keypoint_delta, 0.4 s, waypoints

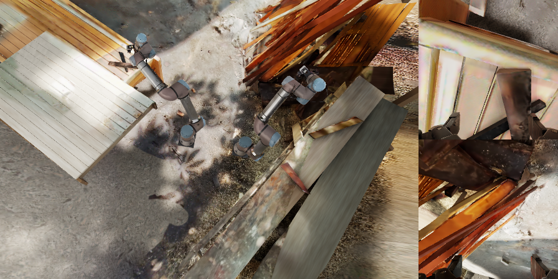R 820 1333 1083, 8 58 81, -93 34 -15, 88. L -555 1710 1458, -39 91 14, -36 -1 -93, 87. Camera 1822, 7 93 36, 100 -8 0

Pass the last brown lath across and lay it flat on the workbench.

R500500500500501500500501500 L437532472518502472482501492
